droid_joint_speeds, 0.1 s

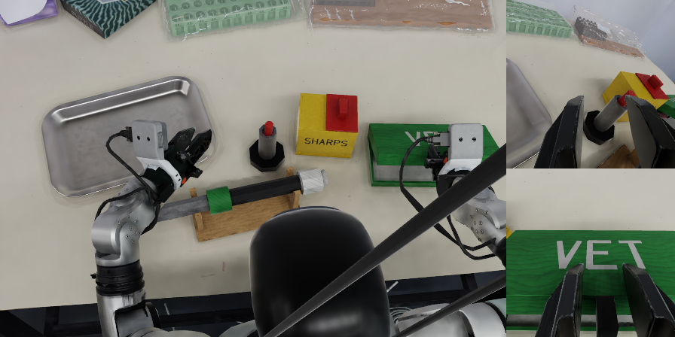R joints -20 -78 29 -5 88 8 -21, 355 -302 89, 87 -11 -48, -12 -99 1, 29. L joints -32 30 12 -11 -59 56 -9, 381 109 159, 79 -59 -16, -48 -76 45, 31. Camera -104 74 908, 48 -5 -87, -11 -99 0

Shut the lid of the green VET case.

[0.11, 0.07, 0.10, -0.03, -0.07, -0.08, -0.07, 0.63, 0.00, 0.00, 0.00, 0.00, 0.00, 0.00, 0.00, 0.62]
